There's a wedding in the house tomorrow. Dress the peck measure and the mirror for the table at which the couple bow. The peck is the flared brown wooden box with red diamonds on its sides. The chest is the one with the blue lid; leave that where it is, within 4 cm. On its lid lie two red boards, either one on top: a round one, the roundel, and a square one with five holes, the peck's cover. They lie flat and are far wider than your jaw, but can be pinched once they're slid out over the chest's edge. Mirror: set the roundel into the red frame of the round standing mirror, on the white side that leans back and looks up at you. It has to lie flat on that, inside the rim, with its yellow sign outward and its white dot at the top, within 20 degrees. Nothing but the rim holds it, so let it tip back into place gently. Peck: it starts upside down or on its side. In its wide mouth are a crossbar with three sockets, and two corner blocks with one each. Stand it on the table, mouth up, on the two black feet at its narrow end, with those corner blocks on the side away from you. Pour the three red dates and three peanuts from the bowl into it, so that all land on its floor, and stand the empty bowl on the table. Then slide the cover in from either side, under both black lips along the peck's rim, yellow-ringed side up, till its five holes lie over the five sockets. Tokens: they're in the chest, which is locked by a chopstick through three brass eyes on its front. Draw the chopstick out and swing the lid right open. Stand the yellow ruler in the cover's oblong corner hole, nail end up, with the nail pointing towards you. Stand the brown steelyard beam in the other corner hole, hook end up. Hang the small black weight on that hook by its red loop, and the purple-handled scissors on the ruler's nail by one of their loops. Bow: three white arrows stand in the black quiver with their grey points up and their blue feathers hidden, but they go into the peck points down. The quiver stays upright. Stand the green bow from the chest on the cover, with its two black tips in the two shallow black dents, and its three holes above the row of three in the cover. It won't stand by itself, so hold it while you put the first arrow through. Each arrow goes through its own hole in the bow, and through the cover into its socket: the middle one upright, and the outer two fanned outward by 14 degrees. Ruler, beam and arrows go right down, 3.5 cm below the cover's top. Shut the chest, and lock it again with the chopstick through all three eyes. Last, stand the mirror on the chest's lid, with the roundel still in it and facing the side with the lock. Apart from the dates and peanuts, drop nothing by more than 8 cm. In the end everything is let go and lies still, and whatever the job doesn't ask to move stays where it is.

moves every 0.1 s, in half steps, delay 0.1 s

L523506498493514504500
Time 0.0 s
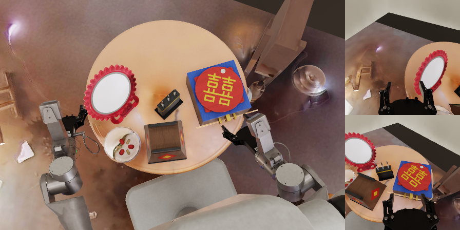C576 R547738299461559571588501548070e611666189 L418737310483557580598503519071e452697179

L547512495487530509500
L557512496487538511500
L557514496485538511500
L557514496485536511500
L557510496487536511500
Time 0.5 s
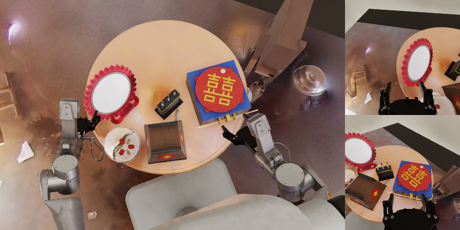C576 R547738299461559571588501548070e611666189 L430741309499565576599510492071e441695178

L557512496487538511469
L557512496484538513469
L555514495484536513480
L557512496487536511500
L555514495487538511500
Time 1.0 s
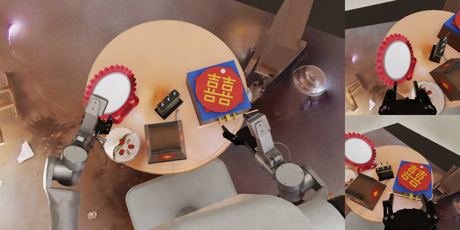C576 R547738299461559571588501548070e611666189 L446745307517576562589516456041e428691185

L555514495484538513500
L552514497484536513500
L554512497487536511500
L552514497487536511500
L552514497485536511500
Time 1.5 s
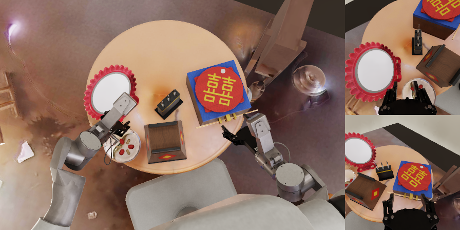C576 R547738299461559571588501548070e611666189 L461749305528586544568515428041e420686198

L554514499485536511500
L556512500487538511500
L556512498487538511500
L556512500487536511500
L551512501487534511500
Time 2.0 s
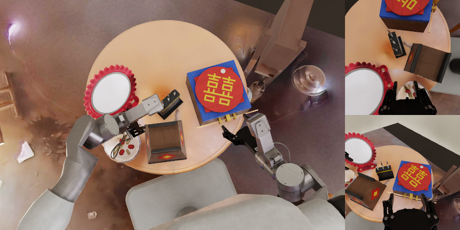C576 R547738299461559571588501548070e611666189 L475753303530593522540509409041e418683214

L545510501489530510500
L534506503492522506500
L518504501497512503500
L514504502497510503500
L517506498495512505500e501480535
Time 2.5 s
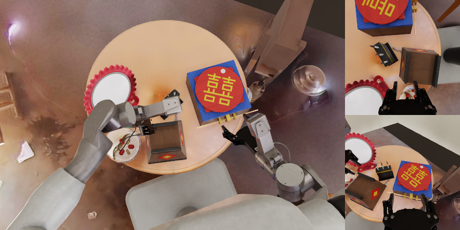C576 R547738299461559571588501548070e611666189 L482755302528595511523504403041e421680226

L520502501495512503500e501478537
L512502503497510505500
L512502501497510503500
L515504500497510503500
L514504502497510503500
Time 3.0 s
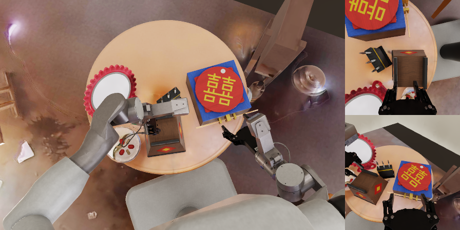C576 R547738299461559571588501548070e611666189 L486756302527596505515501401041e422677232

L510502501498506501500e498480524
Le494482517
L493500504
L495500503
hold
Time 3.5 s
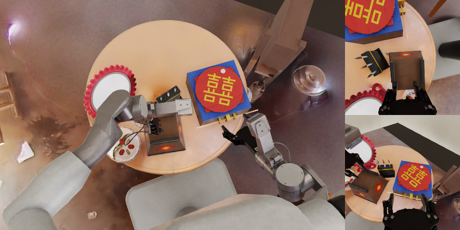C576 R547738299461559571588501548070e611666189 L488756302526597503511500401041e423675236

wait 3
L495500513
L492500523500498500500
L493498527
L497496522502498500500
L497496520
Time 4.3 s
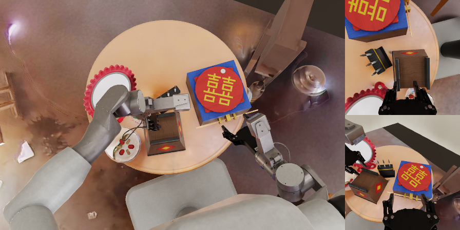C576 R547738299461559571588501548070e611666189 L486756305525597503513500401041e424674237

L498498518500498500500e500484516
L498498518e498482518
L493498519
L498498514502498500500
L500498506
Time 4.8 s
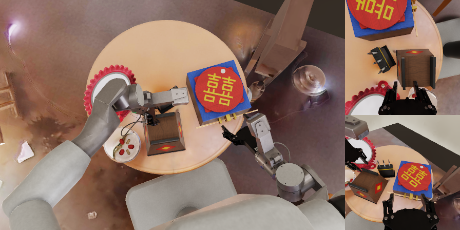C576 R547738299461559571588501548070e611666189 L484756310525597504514500401041e424672240

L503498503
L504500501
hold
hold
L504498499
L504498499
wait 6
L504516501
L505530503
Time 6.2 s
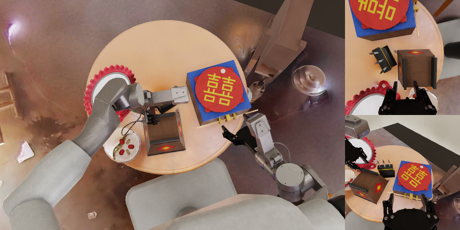C576 R547738299461559571588501548070e611666189 L485756310525597505515501401041e425672241

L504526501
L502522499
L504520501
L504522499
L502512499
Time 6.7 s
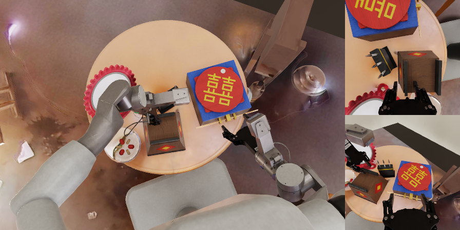C576 R547738299461559571588501548070e611666189 L486761311525597504515500401041e427674241

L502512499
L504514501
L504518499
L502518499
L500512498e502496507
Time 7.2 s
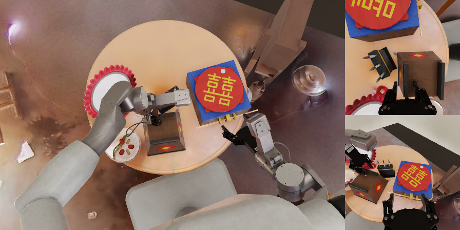C576 R547738299461559571588501548070e611666189 L487764311525597504515500401041e429675241

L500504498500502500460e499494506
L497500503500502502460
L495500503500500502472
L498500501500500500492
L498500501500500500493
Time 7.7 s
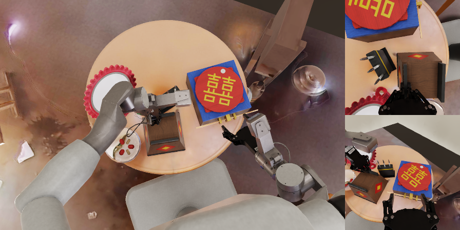C576 R547738299461559571588501548070e611666189 L487765310526597504515500401008e429674242

L498500501500500500493
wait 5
L507476489
L516452479
L524432479
L520426485
L513438491
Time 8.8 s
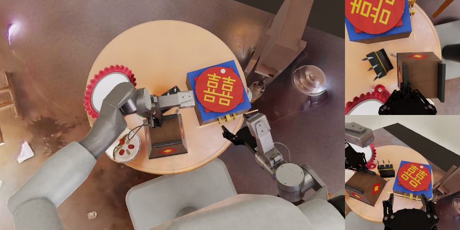C576 R547738299461559571588501548070e611666189 L490756307525597503515499401008e425672240

L507440481512510495493
L504438466520518493493
L503454470516514494493
L505464464519516490493
L502464459526522488493e445488439
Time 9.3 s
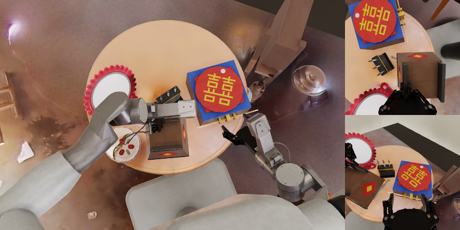C576 R547738299461559571588501548070e611666189 L491742301531594513505512401008e414669232

L499470448528522487493e441486423
L498478450529522485493
L496488450529520485493
L495492453529516485493
R492498508488492507500 L496500458531514485493
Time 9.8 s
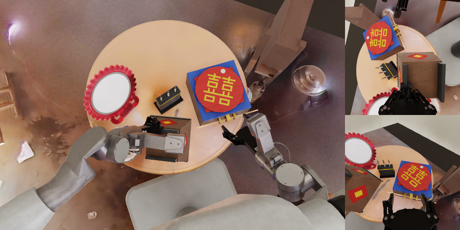C576 R547738299461559571588501548070e612667191 L490736291547583531491540409008e403665214

R484498514477482517500 L494506459531512483493
R484484529477478519500 L493512461529510483493
R486486531477478517500 L490514465529508485493
R483484533477480517500 L489518470531506485493
R481484534475480516500 L488520472533504486493
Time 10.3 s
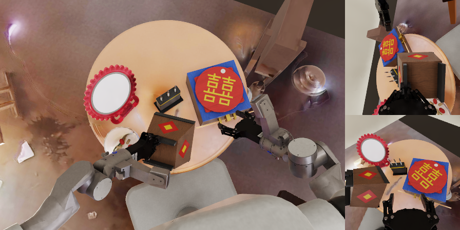C576 R541737302440565546576528559070e617672203 L488737285561562549491567426008e398663198

R479480536475478516500 L489520477533500486493
R478478540477478517500 L489518479531498485493
R474476539475480518477 L490512483532498487493
R472474538473480518477 L491508485534496488493
R467470539475480516476 L496498491534494488493
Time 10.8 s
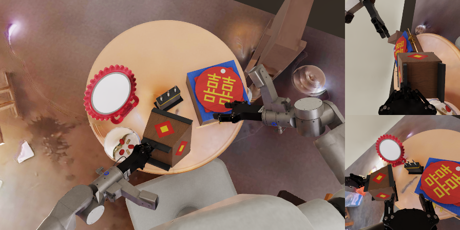C576 R534732308423561516557556561050e620679226 L485739282566536566501588452008e400665192

R467470541475480516488 L496496491534494490493
R462468538473480518493 L497484495535492492493
R462468538473480516500 L497478497534490494493
R456466534473480516500e483486617 L500464498534488494493
R454466534471480515500e477480616 L500456500534488494493e523526483
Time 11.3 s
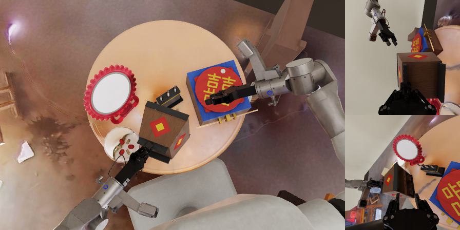C576 R524725314413548487535578552039e616681252 L483734282561509579508598482008e404671190

R451470529472480513500 L501444502536488497493e521522483
R446468526471482515500 L499436504535486499493
R443474514471484515500 L501430504535486501493
R449484508474486512500e455482571 L505430503531488500493
R456490503481490510500e465478557 L505442503523492500493
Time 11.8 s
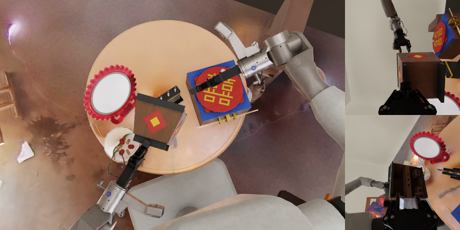C576 R511718317412529462516593533039e607678273 L482719283552485584508599513008e407674187

R466498496486492505500 L506466501511496499493
R472502489488494505500 L504484499
R474504487489496503500 L505492497
R480506489491498502500 L502494499
R484502492493498502500e495484521 L502496499
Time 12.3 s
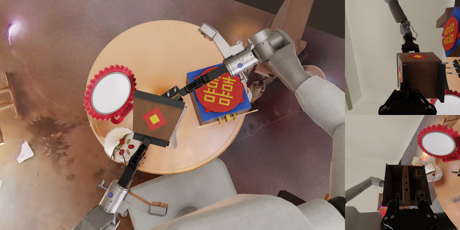C576 R505718315413522456512596525039e601676280 L482715283550481584507598518008e408675187

R487502493493498502500e498478524 L502496499
R495508495496496499500 L502496499
R493504496496498501500 L502494500
R489502495495498503500 L502494500
R489502493e494488515 L502496500
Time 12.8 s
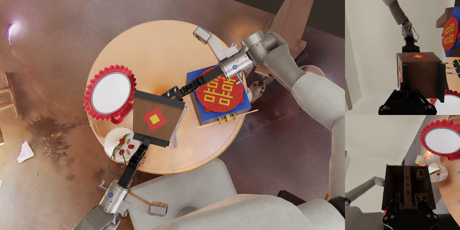C576 R502718313413517453508598519039e599674283 L482715283550481584508598518008e408675186

R495504497e498486514 L502496500
R502506499 L502496500
L502496500
L502496500
L502496500
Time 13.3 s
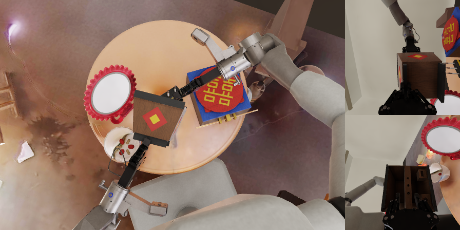C576 R501719313413516453508598519039e598673285 L482715283550481584508598518008e408675187

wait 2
R482506489
R466512479
R469506476498498501500
R474506481
R475506483e492498506
R476506481e494496507
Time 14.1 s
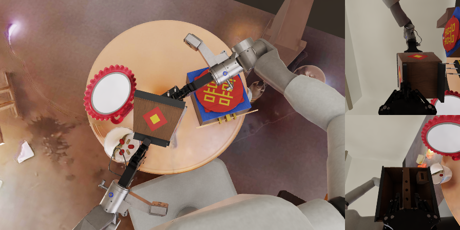C576 R495721309413516453508598518039e597675284 L482715283550481584508598518008e408675187

R484508483
R484502490
R484500490
R486500488
R486500488
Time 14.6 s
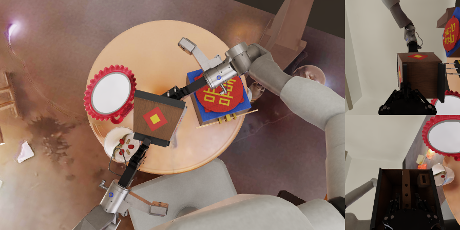C576 R491722307413517453508598519039e595675285 L483715283550480584508598518008e408675187

R486500490e498492508
R486500490e498492510
R496502493500498500462
R499500496500500500462
R499500498498500500475
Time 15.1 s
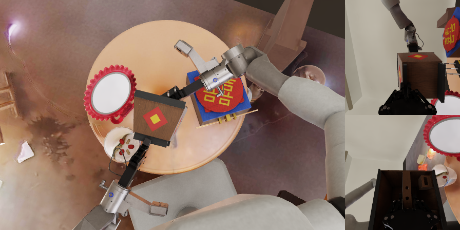C576 R489722305413516453508598518020e595675285 L483715283550481584508598518008e408675187

R500502498500500500481
R500502498500498500481
R500504498500498500481
R500504498
R500504498
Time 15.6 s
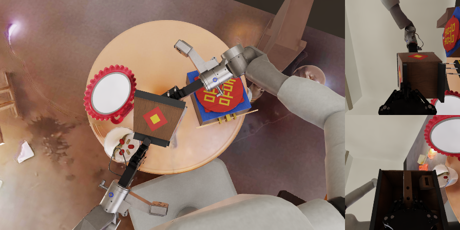C576 R488722305413515452507598518020e595675286 L482715283550481584508598518008e408675187

R500504498
R500502498
R500502498
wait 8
L500500500502500500515
L500500500502500500515
L500500500500500500512
hold
R498496501
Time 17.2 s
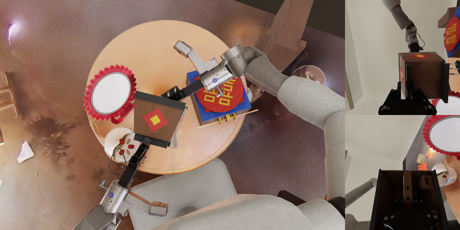C576 R489723305414516452508598518020e594675285 L483714283550479584508598519022e407675186

R498496501 L500504500
L498504500
R500496502 L481516479494498499500
R500496502 L463526458489498495500
L462532453486498497500
R513504505508498500490 L468540480477496492500
R527510509516496500490 L472546503467494485500
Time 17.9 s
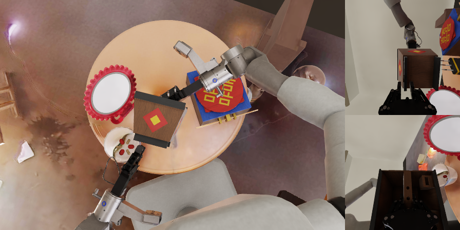C576 R489724305414517452508598520020e595674286 L476719277547485587513599510022e406671183

R520520501527492501490 L473546510463494484500
R507526489534488503490 L470544511463496484500
R499528481536484503490 L470544511465496483505
R499530481534486503490 L470542513465494483505
R498530483534486503490 L470544513465494485507
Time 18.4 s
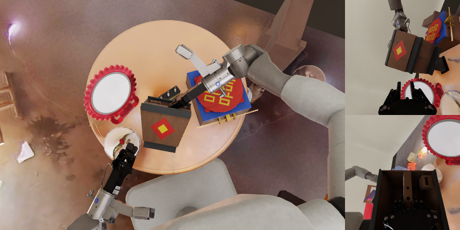C576 R492732303419531450504588548020e597673286 L468730281542507590529593479026e403668182

R501532482534486503490 L470542513465494485500
R501532482535486501490 L470542513465494485500
R501532482535488501490 L472540513465494483500
R501530482534486503490 L469540515465494483500
R501532480534486503490 L469540515465494485500
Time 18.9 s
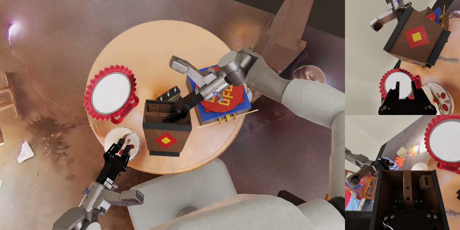C576 R493740300424545453497570571020e599672286 L462740284540528587544578456030e401665182

R499532481534486503490 L469540515465496485500
R499532479534486503490 L470540513465496483500
R501532482535486501490 L466542514467494485500e499500504
R501534480535486501490 L466544514467494485500e500504506
R499532479534486503490 L467544514465492485500
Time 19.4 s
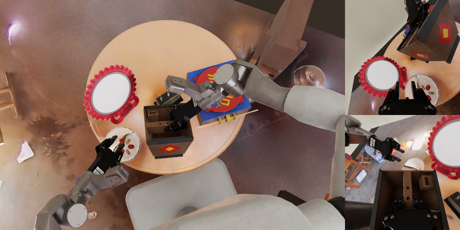C576 R493749296429558461487544589020e601672284 L455750287542548577556553437030e400663184

R499532479534486503490 L467542516465494485500
R501532480534486503490 L466540518465494483500
R499532479534486503490 L465542518465494485500
R499534479534486503490 L467542516465494485500
R500536477534486503490 L466540518465494485500
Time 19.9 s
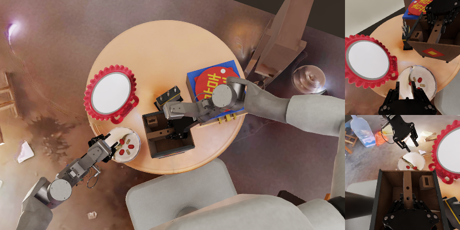C576 R493760292432569475474510596020e603673282 L447762291548565559567517427030e401666191

R500538484520492501490 L469538517469494486500
R499536489506496501490 L473532516474494487500
R498532500 L479528511480494491500
R500520502 L484518506487496495500
R498510500 L489514503489498495500
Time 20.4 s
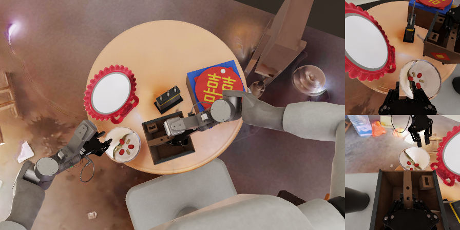C576 R494768289433571478471501596020e602675281 L442769294552571547570495429030e403670198

R498506501 L489516501487498495500
R498506501 L491516504489498495500
R498504501 L491514504491498496500
R498502501 L491514502489498495500
R498502501 L491514502489498495500
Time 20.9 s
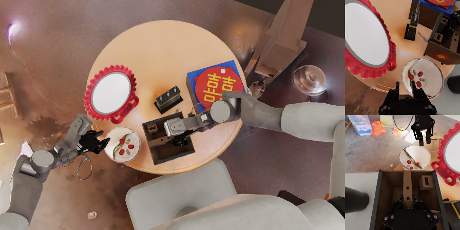C576 R494769289433571478471501596020e601676281 L439772294555573541571486431030e404671203

R498504501e500508492 L493512502491498496500
Re500508492 L496510499492500498500
L499508498
L501504496
L501504494
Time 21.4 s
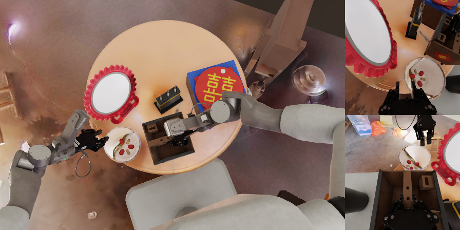C576 R493770290432571479471501596020e601677280 L438773296556573539571481432030e405672205

L501504494
L500504494
L500504494
L500504494
L500504494
L499504496
L499504498
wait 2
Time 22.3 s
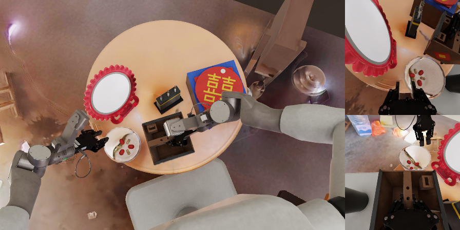C576 R493770290432571479471501596020e600677280 L438774295556574538571481432030e405672206

hold
hold
hold
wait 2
R500500500502500499515 L512514509
R500500500502500499515 L522530518
